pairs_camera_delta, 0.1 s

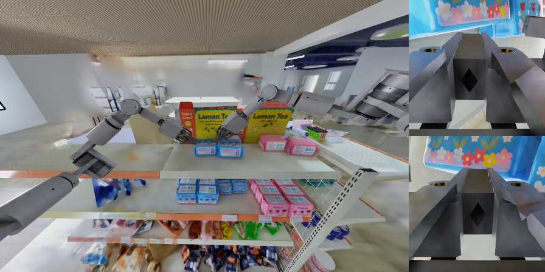R 69 25 668, -56 59 58, 83 39 40, 0. L -56 34 666, 77 49 40, 63 -61 -48, 0. Base. Camera 779, -1 -90 -44

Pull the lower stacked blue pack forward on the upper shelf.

R: position x=-1 y=-5 z=+11 rotation rx=+0.6 ry=+0.3 rz=-0.2 | L: position x=+2 y=-5 z=+10 rotation rx=+1.3 ry=-0.5 rz=+0.2 | base forward=+0 left=+0 turn_left=+0.0
